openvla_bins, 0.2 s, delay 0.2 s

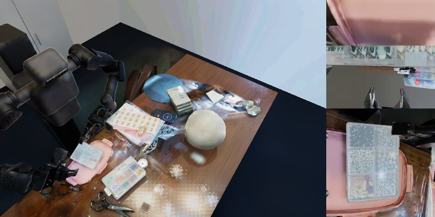R -489 319 1096, 20 8 98, 90 37 -21, 66. L -492 205 1247, -45 82 -35, -4 -41 -91, 23. Camera 1148, 1 -64 -77

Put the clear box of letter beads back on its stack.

128 128 128 128 128 128 158 128 128 127 128 128 128 0
